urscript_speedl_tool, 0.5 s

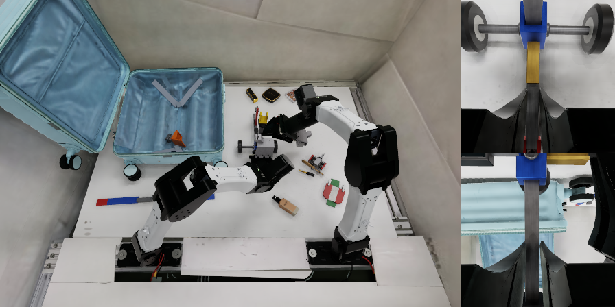R 115 722 511, -69 72 3, -2 3 -100, 16. L 100 823 436, 0 54 84, 100 1 -1, 14. Camera 850, -1 86 51, 100 1 0

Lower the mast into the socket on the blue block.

speedl(in_tool([-0.018, 0.006, -0.006, 0.00, -0.06, -0.02]), a=5) # right
rq_move(255) # right
speedl(in_tool([-0.002, -0.005, 0.000, -0.08, 0.00, 0.00]), a=5) # left
rq_move(255) # left
